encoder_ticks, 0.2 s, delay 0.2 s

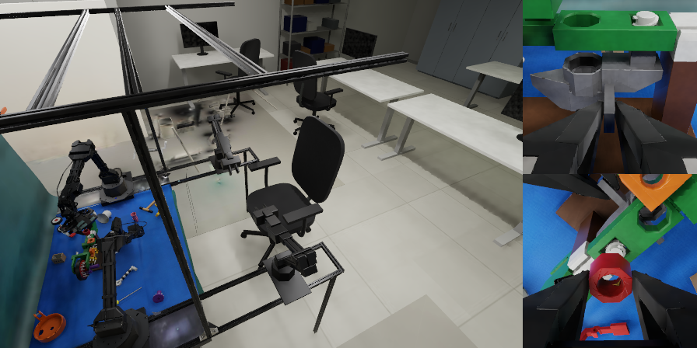R joints -15 15 2 -1 74 -54, 115 -70 148, 0 -3 -100, 79 62 -2, 27. L joints -14 52 -9 79 84 -133, 83 -40 56, 98 -12 -13, -12 -99 -1, 7. Camera -346 1033 1182, -32 -70 -63, -91 42 0
1874,2214,2067,2040,2894,1431,27,1889,2642,1945,2952,2999,532,7

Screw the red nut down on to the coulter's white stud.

1874,2200,2063,2039,2894,1426,0,1889,2631,1948,2952,3001,540,0
